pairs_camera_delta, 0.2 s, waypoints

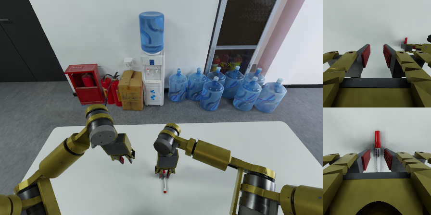R 13 352 801, -8 77 64, 100 3 9, 33. L -162 245 712, 8 65 75, 100 -9 -3, 31. Base. Camera 827, 0 -73 -68

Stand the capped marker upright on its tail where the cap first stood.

R: position x=+0 y=+2 z=+2 rotation rx=+0.1 ry=-0.1 rz=-0.1 grip=-1 | L: position x=+0 y=+0 z=+0 rotation rx=+0.0 ry=-0.1 rz=+0.0 grip=+1 | base forward=+0 left=+0 turn_left=+0.0
